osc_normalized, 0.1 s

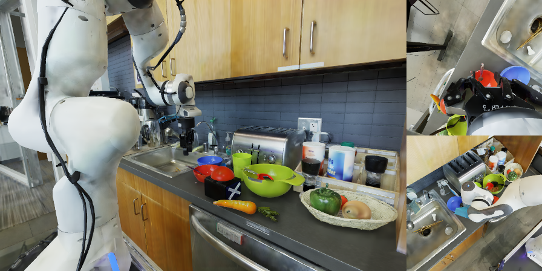R 490 214 133, 0 0 -100, 88 47 1, 59. Camera -118 -438 382, 73 66 -19, 67 -74 -4

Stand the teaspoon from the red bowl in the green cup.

[0.006, 0.002, -0.028, 0.001, -0.002, 0.014, -0.02]
